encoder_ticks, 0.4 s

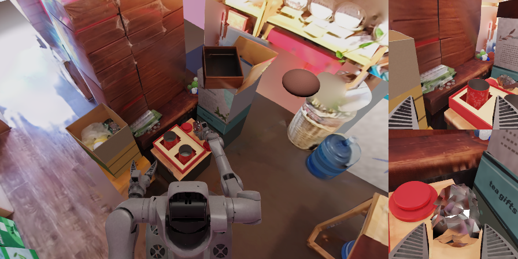R joints -26 -1 -15 -71 -3 -46 10, 731 -77 39, 70 23 -68, 36 -93 6, 83. L joints 127 -3 -8 -163 -6 16 -6, 345 255 276, 94 -1 -34, -1 -100 1, 119. Camera -191 -8 1383, 57 -2 -82, -1 -100 1
1749,2031,1872,1240,2014,1528,2164,83,3496,2016,1955,188,1977,2233,1980,119

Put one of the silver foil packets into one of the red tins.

1751,2034,1873,1243,2014,1525,2158,72,3496,2016,1955,188,1977,2233,1980,119
